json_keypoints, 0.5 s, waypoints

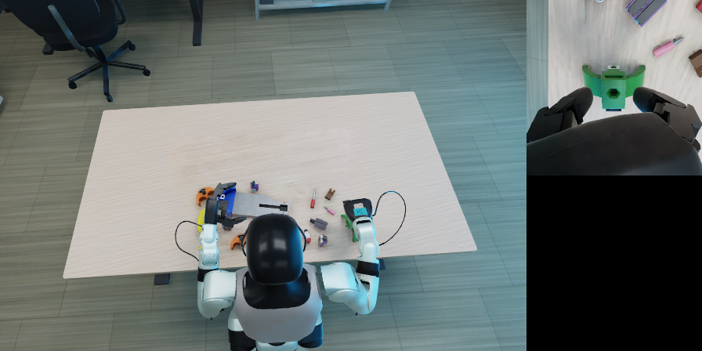R 234 -275 108, 3 -11 -99, 97 26 0, 42, tips -13 55 128, -13 107 126, -47 42 56. L 276 103 224, 29 -96 -5, 88 25 40, 94, tips 19 25 124, 20 135 130, 46 40 54. Camera -112 27 1105, 47 -1 -88, -5 -100 -2
{"right": {"points": [231.2, -261.4, 227.7, 204.1, -282.8, 108.6, 264.4, -266.6, 108.4], "thumb": [-12.7, 55.2, 127.6], "index": [-12.7, 106.6, 125.7], "middle": [-46.9, 42.4, 55.5]}, "left": {"points": [241.1, 217.2, 230.0, 326.4, 116.7, 246.3, 225.6, 88.5, 201.1], "thumb": [18.7, 25.0, 124.2], "index": [20.4, 135.5, 130.0], "middle": [45.8, 39.6, 54.2]}}

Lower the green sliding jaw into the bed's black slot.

{"right": {"points": [219.1, -217.2, 206.9, 198.6, -276.5, 98.7, 266.3, -257.8, 98.4], "thumb": [-12.6, 55.5, 127.5], "index": [-12.7, 106.4, 125.6]}, "left": {"points": [241.1, 217.3, 230.2, 326.4, 116.8, 246.4, 225.7, 88.6, 201.2]}}
